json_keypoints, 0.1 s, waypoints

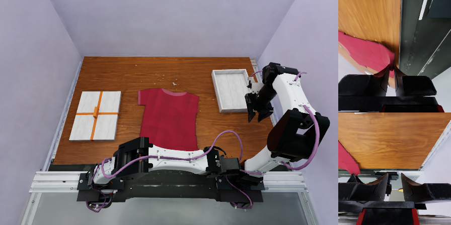R 249 -371 147, -2 1 -100, 2 -100 -1, 40. L 85 -99 60, 38 -6 -92, -92 5 -38, 12. Camera -118 20 844, 49 -1 -87, 0 -100 2
{"right": {"points": [250.9, -371.7, 267.5, 248.2, -340.9, 147.7, 249.6, -401.0, 147.3]}, "left": {"points": [38.8, -92.6, 171.0, 70.1, -98.4, 54.3, 99.1, -100.1, 66.4]}}

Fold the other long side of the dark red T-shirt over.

{"right": {"points": [250.4, -371.7, 267.8, 247.8, -341.2, 148.0, 249.2, -401.1, 147.7]}, "left": {"points": [30.1, -92.3, 154.8, 65.0, -90.4, 39.6, 83.6, -90.7, 46.9]}}
